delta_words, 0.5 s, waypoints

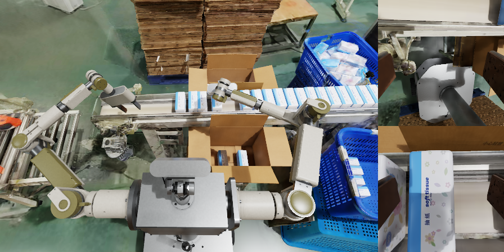R 164 973 810, 5 86 50, 100 -5 -1, 84. L -335 945 687, 33 94 10, 94 -33 0, 83. Camera 1091, -2 86 52, 100 2 0

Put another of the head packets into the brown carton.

R left 10 down 24 near 7 tipaway 0 open 1 L right 0 open 1
